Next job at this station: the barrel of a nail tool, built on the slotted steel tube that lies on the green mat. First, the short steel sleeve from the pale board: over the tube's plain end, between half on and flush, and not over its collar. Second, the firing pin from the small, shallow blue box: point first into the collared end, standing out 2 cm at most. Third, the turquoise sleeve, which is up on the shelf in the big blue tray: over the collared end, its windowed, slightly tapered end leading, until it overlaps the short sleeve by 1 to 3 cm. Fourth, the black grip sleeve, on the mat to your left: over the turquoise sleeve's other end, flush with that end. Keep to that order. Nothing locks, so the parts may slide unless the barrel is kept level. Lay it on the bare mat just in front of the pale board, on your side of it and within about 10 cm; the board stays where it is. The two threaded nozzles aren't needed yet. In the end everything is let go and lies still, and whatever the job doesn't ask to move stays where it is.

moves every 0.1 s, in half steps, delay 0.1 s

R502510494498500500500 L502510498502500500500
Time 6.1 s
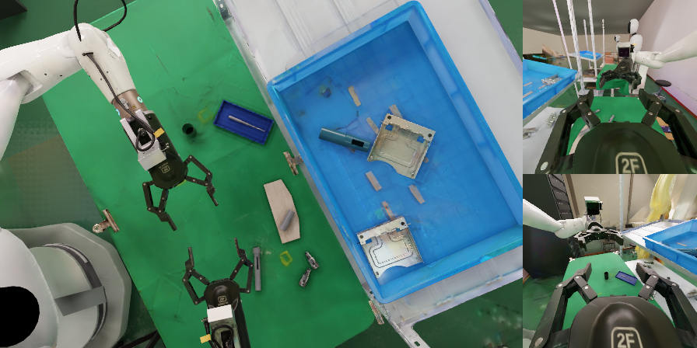C586 R475727233480513597598499520094e451721109 L467719237553503415415502447094e366726316

R507520490494502500500 L504520498504500500500
R513544481488502497493 L510540497510502503494
R518562473484504497494 L514556495514504505494
R511540481490502499500 L508536494508502502495
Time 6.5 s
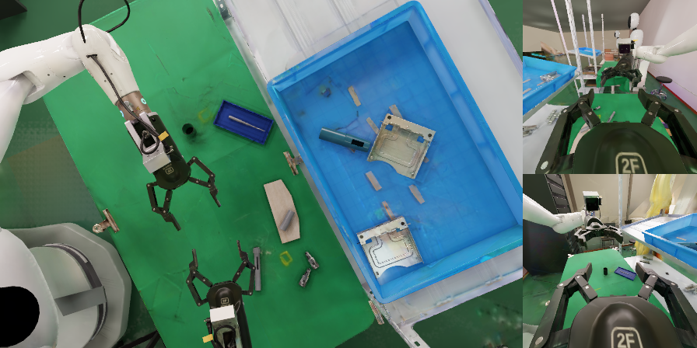C586 R476733230481518597598499519090e451720109 L469725237552507415415503448091e368726316

R511540481490502499492 L508536494508502502492
R516556475486502497493e501476486 L512550493512502503493
R520564469482504497495e501474484 L514558493514502503495
R526558469482506497492 L514558495514504503492
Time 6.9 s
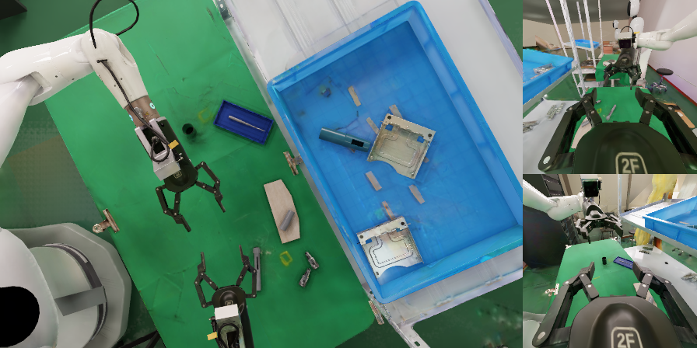C586 R479744226483527595598500518082e451718107 L471734235550515415414505450082e372726315

R524562469484504497493 L516558495514504505493
R522564469484504497495 L514558493514502505495
R520564471482504497492 L514560493514502503492
R520564469482504497492 L514560493514504503493
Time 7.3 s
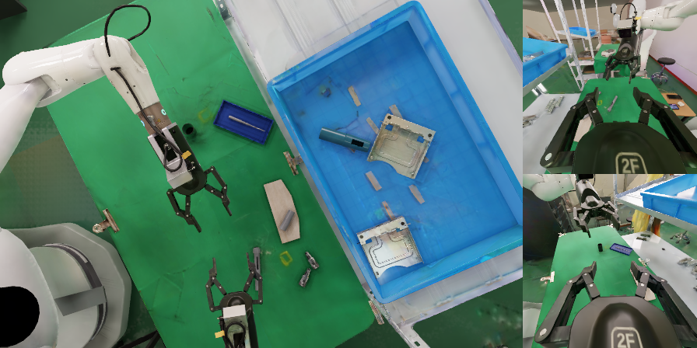C586 R483757219486539591599500515074e451716106 L474746234548524416413508452073e376726314

R522564469484504497495 L516560493512504505495e524492499
R513536481490502497500e504486496 L508534496508502502500e512492503
R513536483490502499493e504484496 L510532497508500502492
R522548475486504497493 L514546495512502503493
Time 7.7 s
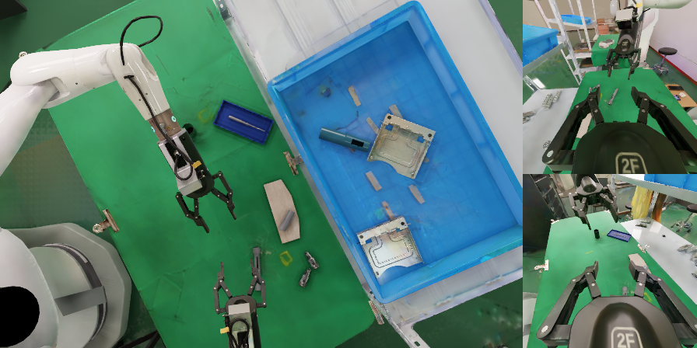C586 R486769214489548587599500513066e452714105 L476756233546532417411509454066e381725313

R524562469484504495495 L514558493514504503495
R522564469484504497492 L516560495514502503492
R520564469484504499493 L514560495514502503493
R520562473484504497495 L514558495514504503495
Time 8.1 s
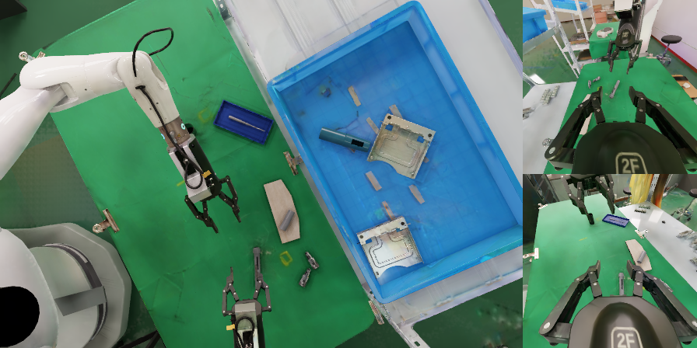C586 R490781208492558581599499510057e452714106 L479768231544540420410512457057e385726311

R520562473482504497492 L516558493514504503492
R518562473484502497493 L516558493514502503493
R517554477486502497495 L512552495512502503495
R513536487490502497500 L508534498508502502500
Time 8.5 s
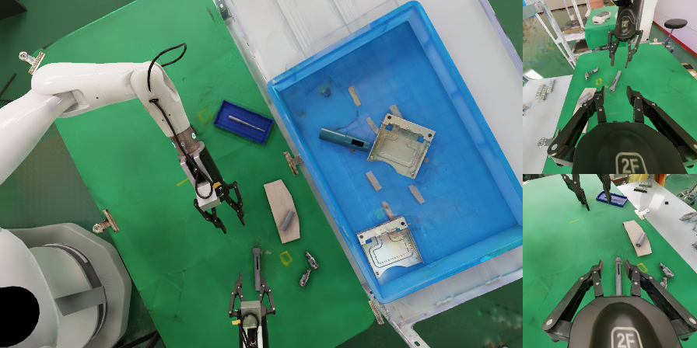C586 R494794201495567574600498508048e453714107 L482780230541549423409514460048e391726308

R511528491492502498493 L508526498506502502493
R509528489494502500493 L508528498508500502494
R507528488494500500500 L506528496508500502500
R506524492494500500500 L506520496
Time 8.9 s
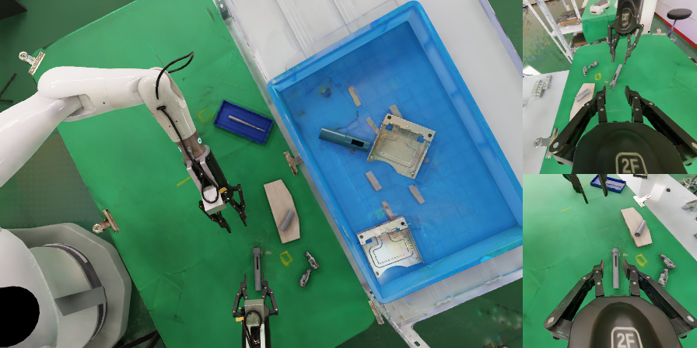C586 R497801198497571570600498506041e454715108 L484786229540553425409514461042e394726307

R504518496 L506516498504502500500
R504512496496502498500 L504514502
R502512496 L502510500
R502514492496500500500 L502512500504500502500
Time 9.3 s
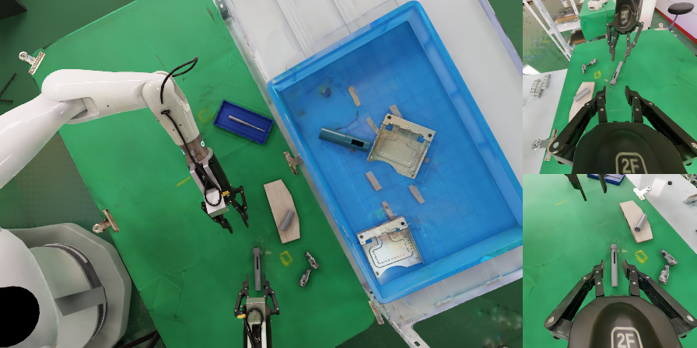C586 R498804198498573568600497506041e454716108 L485789229539555426408515463041e395727305

R505516490 L502514498
R504512496496500500500 L504512498
R500508500 L502508500
L500506502
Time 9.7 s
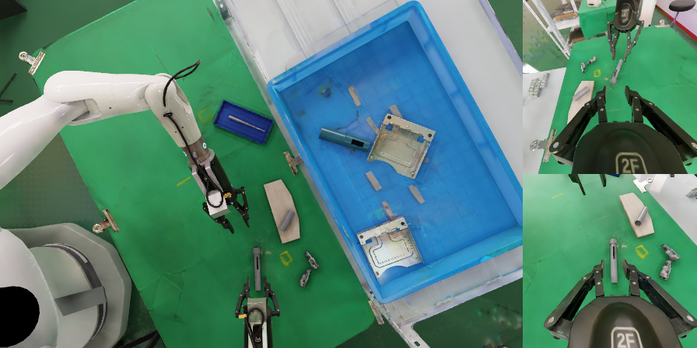C586 R498807196498575566600498505041e454716109 L486791229539556427408515463041e396727305

hold
hold
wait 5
R500508502
R502516502
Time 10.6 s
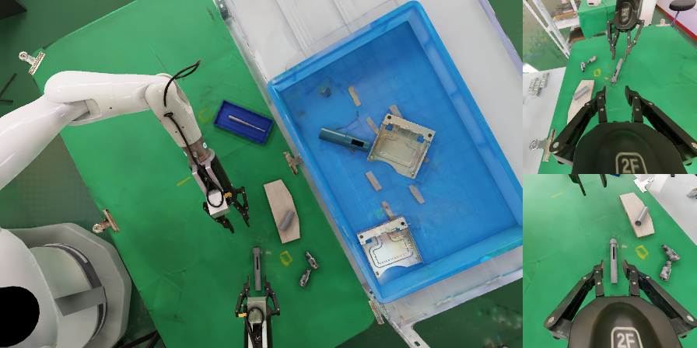C586 R499807196498575566600497506041e455716109 L486792229539557427408515463041e396727304

R500530502
R500540502500498500500
R496538502
R494528502
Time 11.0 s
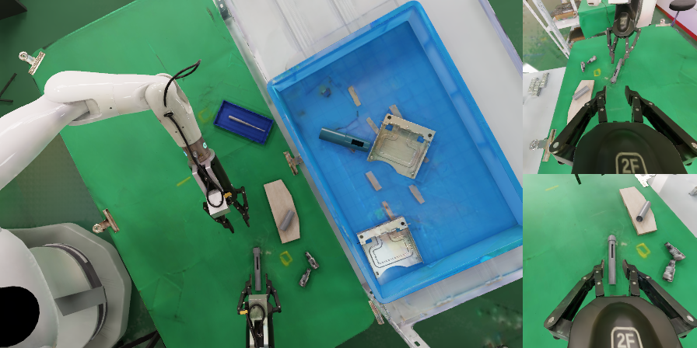C586 R499813196499575566600496507041e455719112 L486792229539557427408515463041e396727304

R496518502
R498510500
R498506500500500502460
R498504498500500502460
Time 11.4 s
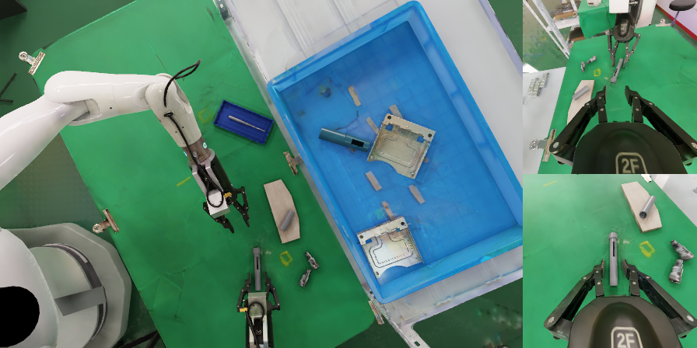C586 R499816197498575566600497507034e455721113 L486792229539557427408515463041e396727304

R500500500500500500473
R500500498500500500485
R500500498500500500485
R500500498500500500485
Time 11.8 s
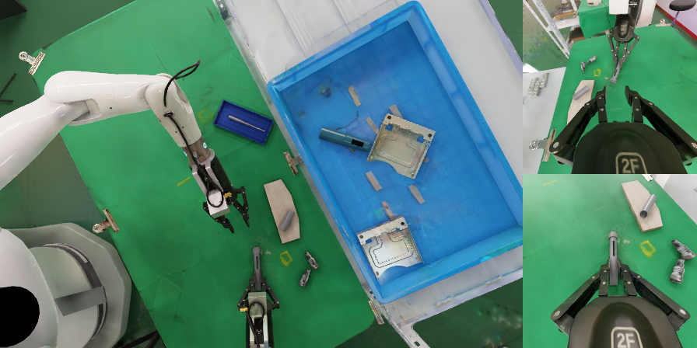C586 R499816197498575566600497507016e456721114 L486792229539557427408515463041e396727304

R500494500
R500486500
R500472506
R499462512500496500490
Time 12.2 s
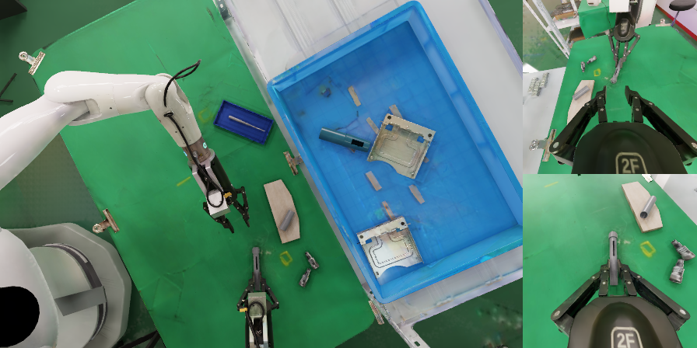C586 R498815197497575566600498507016e456720113 L486792229539557427408515463041e396727304

R496454532500490498490
R495452548500486498490
R492456562502482498490
R488464569502480498490
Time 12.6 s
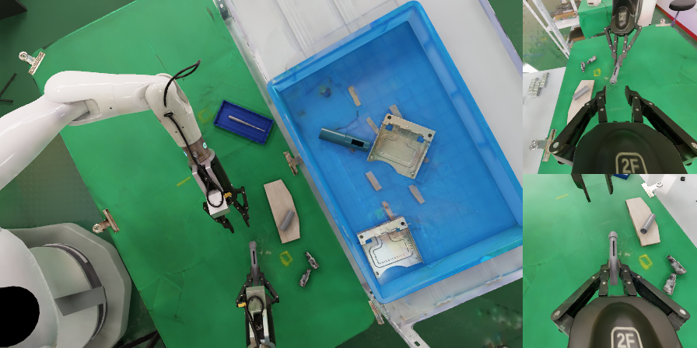C586 R497806203493576565599498514016e459717115 L486792229539557427408515463041e396727304

R491474558502484498490
R491482550502486500490
R489488543500486500490
R487486545502486500490
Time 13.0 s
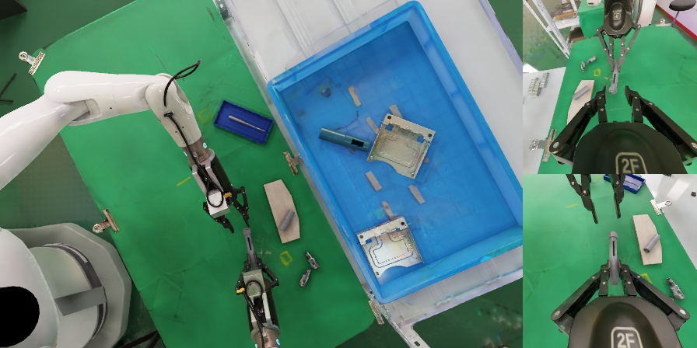C586 R494803214486576564597498525016e465717124 L486792229539557427408515463041e396727304

R492488534502490498490
R492494526500492500490
R493496524500490500490
R495496524502492500490
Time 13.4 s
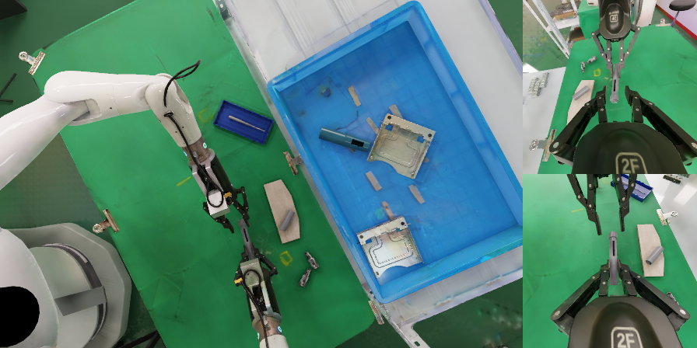C586 R492801219481575563595497532016e469716130 L486792229539557427408515463041e396727304

R495494522502494500490
R493496516500494500490e511486515
R495496518500492500490e513484515
R499492520502494498490
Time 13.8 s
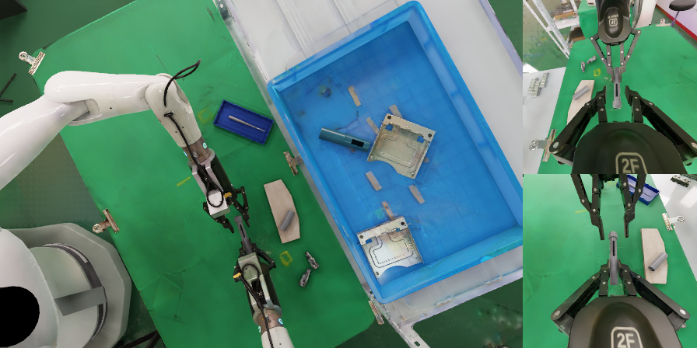C586 R491802222478576561593498537016e471715134 L486792229539557427408515463041e396727304

R499490518
R497496510
R500498506
R500498504
